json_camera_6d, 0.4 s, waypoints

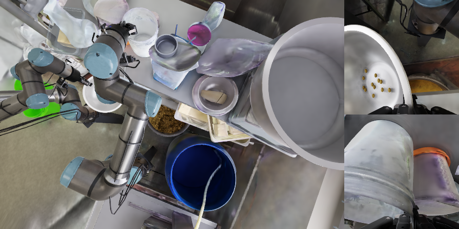R -196 -359 566, -4 -75 66, -100 9 4, 7. L -526 -196 903, 14 16 98, -83 -52 21, 5. Camera 1187, 0 -9 -100
{"right": {"position": [-0.196, -0.359, 0.566], "rotation": [0.087, 0.659, 0.747, -0.995, 0.091, 0.036], "gripper": 0.007}, "left": {"position": [-0.526, -0.196, 0.903], "rotation": [-0.544, 0.837, -0.062, -0.827, -0.522, 0.208], "gripper": 0.005}}

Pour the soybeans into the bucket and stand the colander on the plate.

{"right": {"position": [-0.285, -0.265, 0.476], "rotation": [0.482, 0.525, 0.702, -0.848, 0.482, 0.221], "gripper": 0.000}, "left": {"position": [-0.526, -0.196, 0.903], "rotation": [-0.545, 0.836, -0.064, -0.827, -0.523, 0.207], "gripper": 0.000}}
